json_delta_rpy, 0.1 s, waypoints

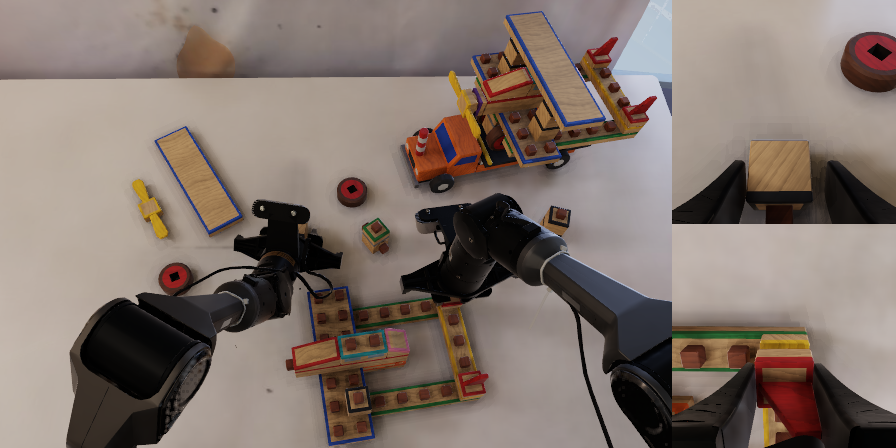R 321 -122 57, 0 2 -100, 15 -99 -2, 31. L 441 108 22, 75 -15 -65, -20 -98 -1, 46. Camera 10 47 845, 48 0 -88, -1 -100 0

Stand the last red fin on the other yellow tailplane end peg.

{"right": {"position": {"x": -10.1, "y": -5.9, "z": -26.0}, "rotation": {"roll": -2.0, "pitch": 3.1, "yaw": -0.2}, "grip": 0.00}, "left": {"position": {"x": -0.1, "y": 0.7, "z": 0.3}, "rotation": {"roll": -0.1, "pitch": -0.2, "yaw": 0.3}}}
